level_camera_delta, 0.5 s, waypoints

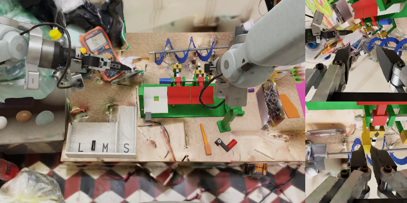R 182 703 455, -3 86 51, -100 -2 -3, 9. L -81 613 402, 87 49 12, -47 72 50, 35. Camera 844, -1 90 44, 100 1 0

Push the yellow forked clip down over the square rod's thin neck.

R501510501500500499491 L500500500500500500501
